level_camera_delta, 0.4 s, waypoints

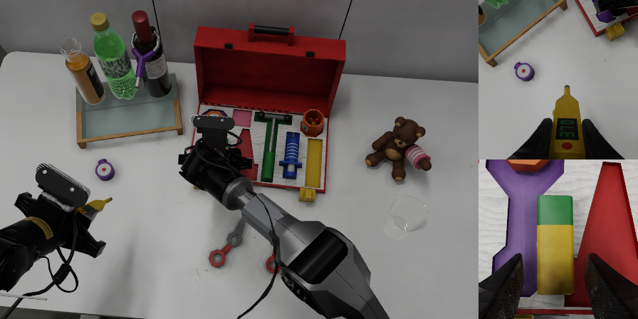R -42 912 431, 6 87 48, 100 -3 -8, 44. L -248 728 249, 20 82 54, 85 13 -51, 20. Camera 954, 0 91 42, 100 0 0

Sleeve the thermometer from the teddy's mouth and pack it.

R501508509500500501501 L501500500500500500480
